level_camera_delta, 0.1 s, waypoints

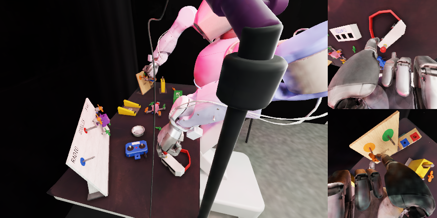R -155 440 1146, -70 56 45, 31 -32 89, 14, tips -47 -78 196, -45 -99 196, -28 -75 101, -8 -76 93, 11 -84 84. L 35 493 410, 27 96 6, -79 25 -56, 60, tips -55 60 198, -54 132 197, -28 79 96, -7 80 91, 13 87 82. Camera 597, 0 55 83, 100 0 0

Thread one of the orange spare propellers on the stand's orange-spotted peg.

R498502500500500499492t500500500 L500500500500501501503t500501500i500500500
